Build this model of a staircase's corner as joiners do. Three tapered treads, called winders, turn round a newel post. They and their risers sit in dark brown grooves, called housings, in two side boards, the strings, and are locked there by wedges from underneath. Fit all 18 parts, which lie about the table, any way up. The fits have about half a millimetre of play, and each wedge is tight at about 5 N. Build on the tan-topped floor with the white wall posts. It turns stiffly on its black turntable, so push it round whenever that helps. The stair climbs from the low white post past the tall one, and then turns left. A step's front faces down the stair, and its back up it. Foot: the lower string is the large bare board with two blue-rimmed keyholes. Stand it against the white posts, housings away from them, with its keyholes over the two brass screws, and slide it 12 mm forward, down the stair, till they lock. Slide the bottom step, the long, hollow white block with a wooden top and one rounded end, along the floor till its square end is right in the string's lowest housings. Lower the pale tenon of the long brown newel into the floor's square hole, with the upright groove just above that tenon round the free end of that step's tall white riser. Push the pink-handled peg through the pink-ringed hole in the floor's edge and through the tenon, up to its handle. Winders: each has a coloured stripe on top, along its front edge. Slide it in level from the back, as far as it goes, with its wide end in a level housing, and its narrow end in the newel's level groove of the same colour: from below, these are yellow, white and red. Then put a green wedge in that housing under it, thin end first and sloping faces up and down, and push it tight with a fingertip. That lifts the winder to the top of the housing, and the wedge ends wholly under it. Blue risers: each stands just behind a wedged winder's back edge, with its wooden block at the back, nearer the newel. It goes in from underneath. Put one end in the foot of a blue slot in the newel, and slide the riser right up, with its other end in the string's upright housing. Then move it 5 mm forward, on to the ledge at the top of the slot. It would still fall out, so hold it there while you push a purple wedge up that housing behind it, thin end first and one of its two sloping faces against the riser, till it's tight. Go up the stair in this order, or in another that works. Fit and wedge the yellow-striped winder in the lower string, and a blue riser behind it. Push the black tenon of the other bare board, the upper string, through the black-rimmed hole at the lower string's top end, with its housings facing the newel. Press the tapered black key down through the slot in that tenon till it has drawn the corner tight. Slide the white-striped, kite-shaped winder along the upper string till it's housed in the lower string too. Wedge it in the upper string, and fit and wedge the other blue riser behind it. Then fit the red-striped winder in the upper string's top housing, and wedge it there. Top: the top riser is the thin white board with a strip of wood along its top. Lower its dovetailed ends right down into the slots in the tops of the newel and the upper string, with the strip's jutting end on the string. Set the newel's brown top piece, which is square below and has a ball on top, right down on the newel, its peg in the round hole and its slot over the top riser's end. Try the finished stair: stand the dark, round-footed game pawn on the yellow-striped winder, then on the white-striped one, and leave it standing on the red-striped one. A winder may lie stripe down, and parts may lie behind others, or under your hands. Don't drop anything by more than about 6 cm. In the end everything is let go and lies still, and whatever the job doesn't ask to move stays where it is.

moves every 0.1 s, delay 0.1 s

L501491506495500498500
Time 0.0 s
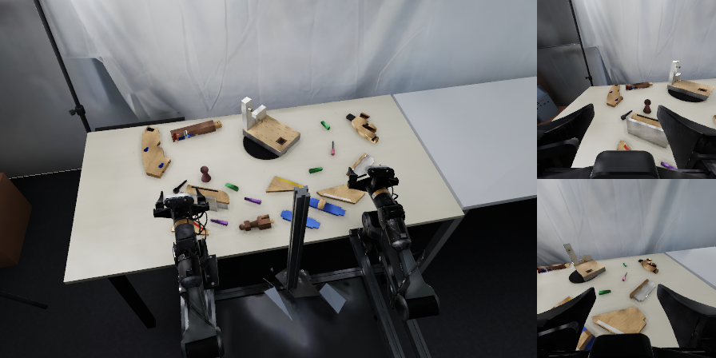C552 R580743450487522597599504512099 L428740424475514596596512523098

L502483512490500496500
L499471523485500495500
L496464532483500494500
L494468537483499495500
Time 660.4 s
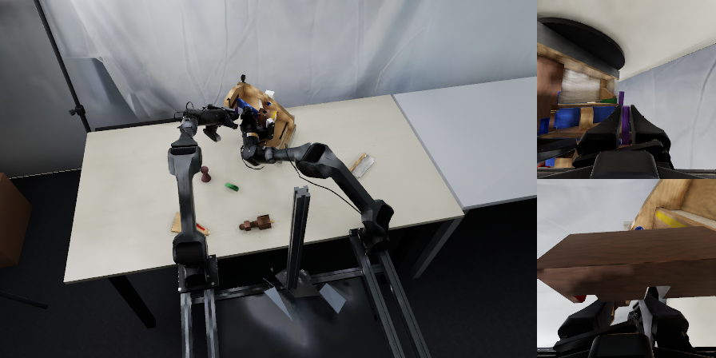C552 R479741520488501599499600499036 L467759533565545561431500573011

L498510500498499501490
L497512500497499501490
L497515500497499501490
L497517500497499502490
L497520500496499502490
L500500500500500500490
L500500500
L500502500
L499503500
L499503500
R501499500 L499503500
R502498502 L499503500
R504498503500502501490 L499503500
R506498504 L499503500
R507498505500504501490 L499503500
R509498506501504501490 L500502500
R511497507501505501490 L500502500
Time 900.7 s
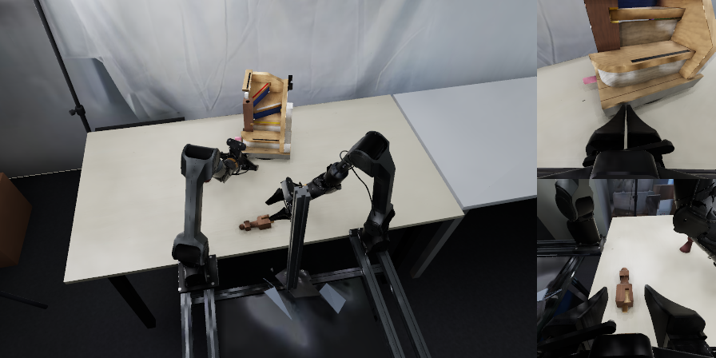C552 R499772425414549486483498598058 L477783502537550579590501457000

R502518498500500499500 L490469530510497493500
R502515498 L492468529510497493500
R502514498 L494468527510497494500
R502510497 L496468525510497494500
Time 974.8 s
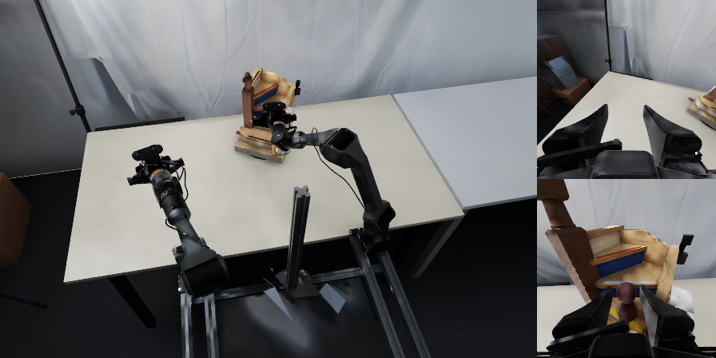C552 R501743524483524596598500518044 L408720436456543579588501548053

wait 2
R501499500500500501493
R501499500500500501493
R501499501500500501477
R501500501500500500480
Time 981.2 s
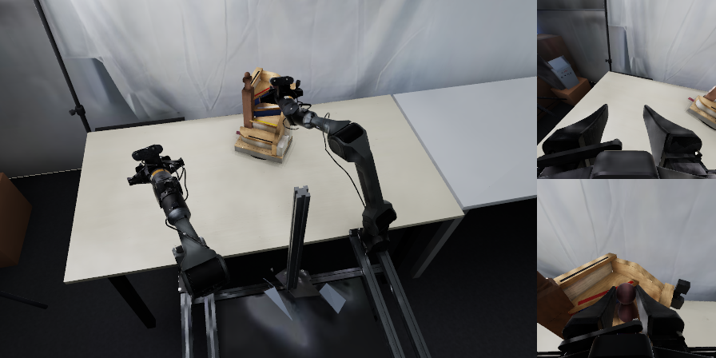C552 R506729540475522594597500526030 L408720436456543579588501548053

R500509500
R501508499
R502508499
R502509499
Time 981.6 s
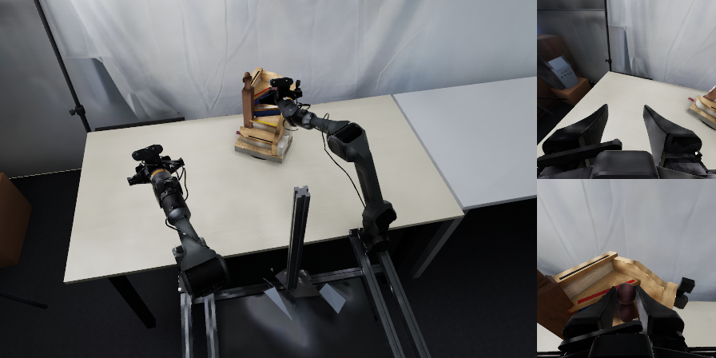C552 R505730541474522594596500526030 L408720436456543579588501548053

R502509499
R502507499
R503505499
R503504499
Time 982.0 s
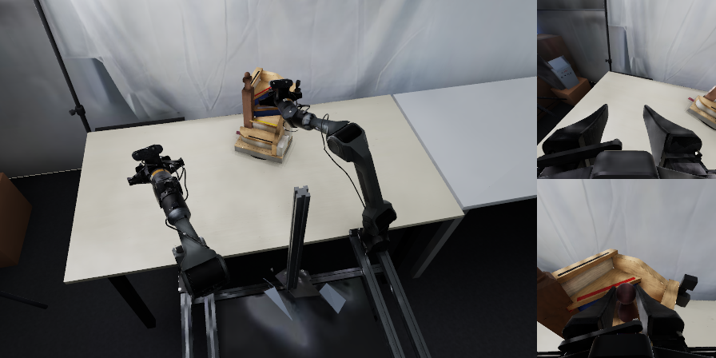C552 R505732540474523594596500527030 L408720436456543579588501548053

R503504499
R503503499
R503503499
R503503499
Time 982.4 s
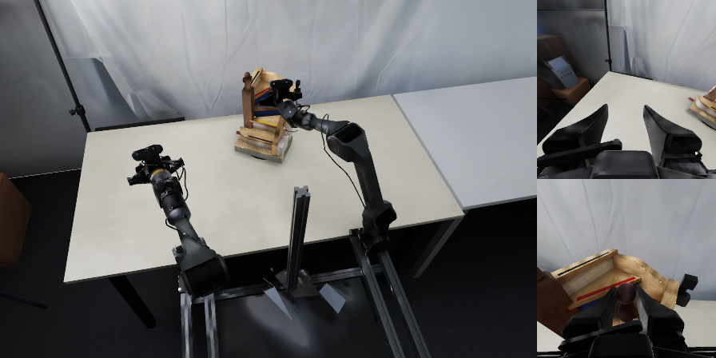C552 R505732540474523594596500527030 L408720436456543579588501548053

R503503499
R503503499
R503503499
R503503499
R503503499
R503503499
R503503499
R502503499
R501503499
R501503499
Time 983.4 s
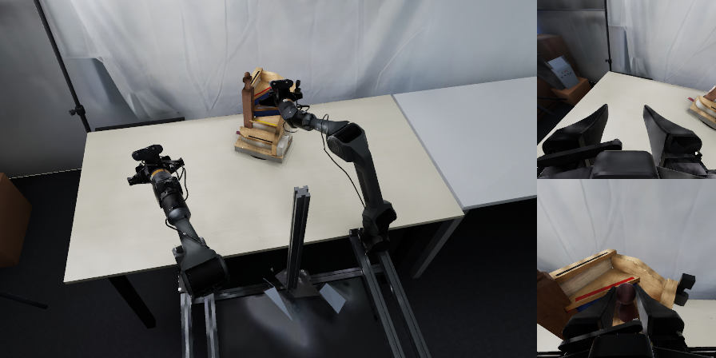C552 R506732540475522594597500525030 L408720436456543579588501548053

R500503499
R500503499
R500503499
R500503499
R500503499
R500503499
R500503499
R500503499
R500504499499499500490
R500505499
R500505499498499499515
R500504499498499499515
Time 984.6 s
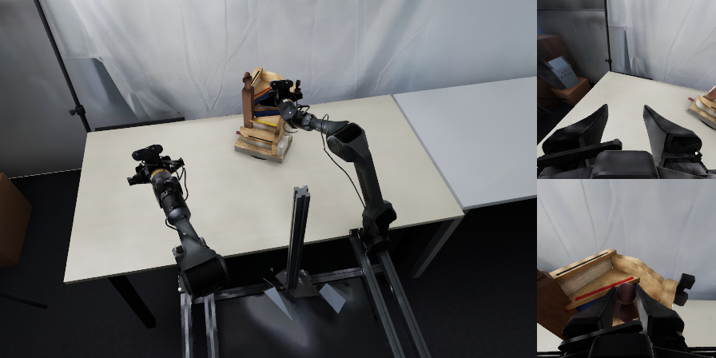C552 R506732540475522594597500526034 L408720436456543579588501548053

R500504499498499499510
hold
hold
hold
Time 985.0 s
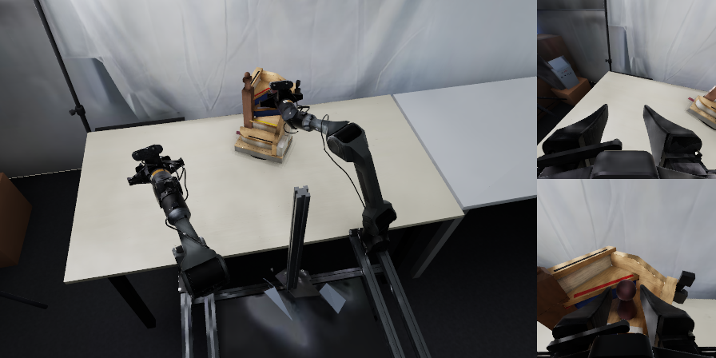C552 R506733540475523594597499526044 L408720436456543579588501548053

hold
hold
hold
R500498501
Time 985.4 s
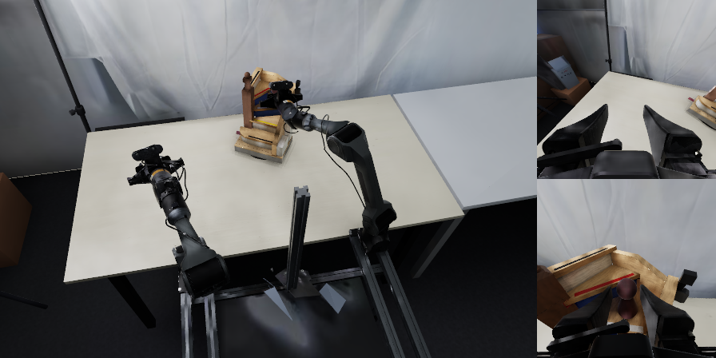C552 R506734540475524594596500526044 L408720436456543579588501548053

R500496501501501501500
R500494501
R499494501
R499494501
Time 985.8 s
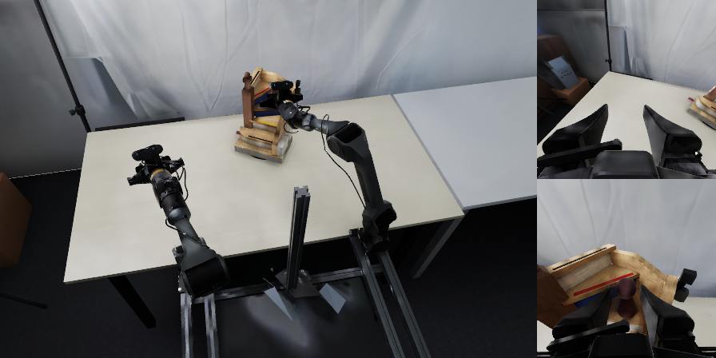C552 R506734540475525594597500526044 L408720436456543579588501548053

R499494501
R499495500
R499495500
R499495500
R499495500
R499495500
R499495500
R499495500
R499496500
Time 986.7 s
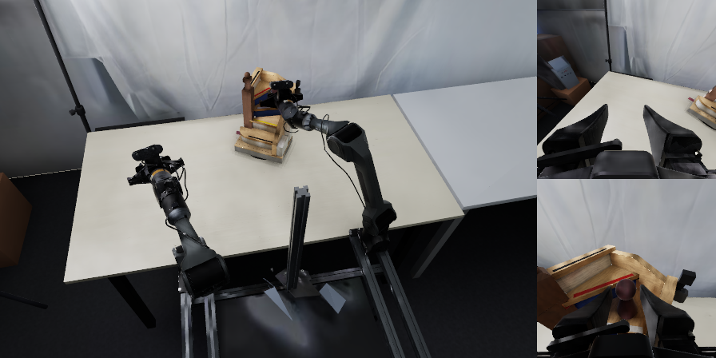C552 R506733540475524594597500526044 L408720436456543579588501548053

R499497500
R499497500
R499498500
hold
hold
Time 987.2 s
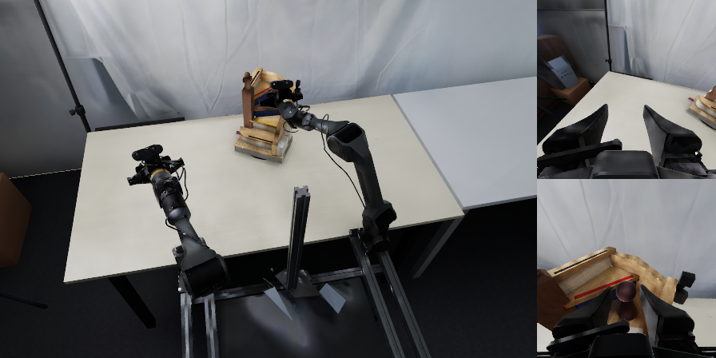C552 R506732540475523594597500525044 L408720436456543579588501548053

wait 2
R500499502501500501495
R500497503501500501495
R500498503500500500476
R501501503500500499478
